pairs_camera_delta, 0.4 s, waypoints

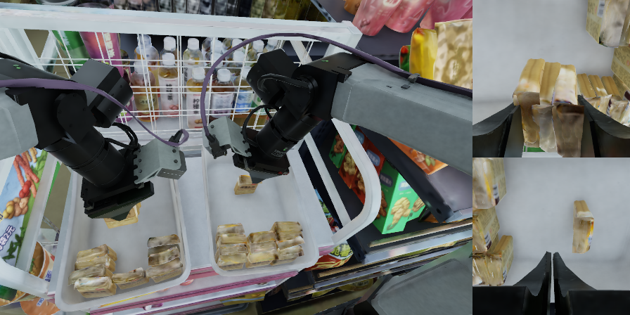R 37 41 511, -51 56 65, -16 -81 57, 2. L -203 81 454, 21 55 81, 26 77 -59, 42. Camera 566, 15 -59 -80

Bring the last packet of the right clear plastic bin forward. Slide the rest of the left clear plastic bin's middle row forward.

R: position x=-4 y=-9 z=+35 rotation rx=-0.1 ry=+0.2 rz=+0.0 grip=+50 | L: position x=+17 y=+18 z=-45 rotation rx=-0.3 ry=-0.1 rz=+0.0 grip=-11
